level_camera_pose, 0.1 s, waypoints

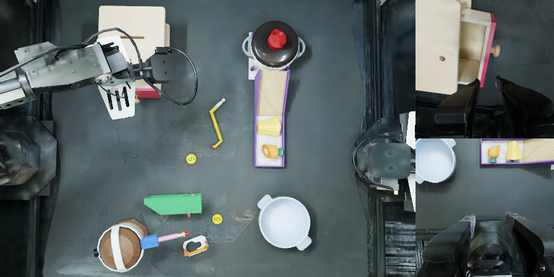R 297 601 -4, -34 94 0, 0 1 100, 36. L -180 710 155, -7 100 6, 18 7 -98, 20. Camera 854, 1 100 6, 100 -1 0
R574650249466594500500501600036 L455677289493600506518507402020

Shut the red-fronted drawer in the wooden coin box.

R574650249466594500500500600035 L454676285486597518542523412019
